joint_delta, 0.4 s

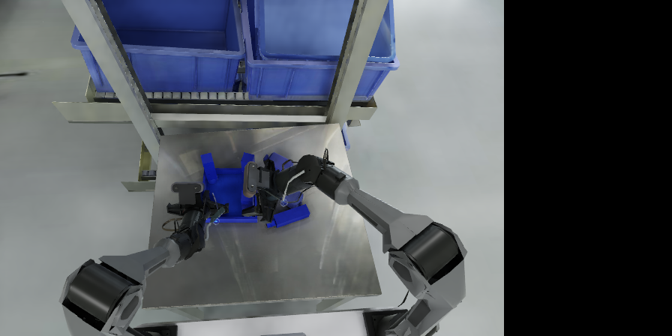R joints 33 106 -77 45 47 -78, 324 35 105, 9 65 -75, -99 13 -1, 61. L joints -30 99 -35 -48 -28 29, 377 167 29, 80 -6 -59, 7 100 0, 6. Camera -7 32 849, 49 -1 -87, -6 -100 -2

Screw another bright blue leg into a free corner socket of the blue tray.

R497495481494524511501 L500500500500500500494
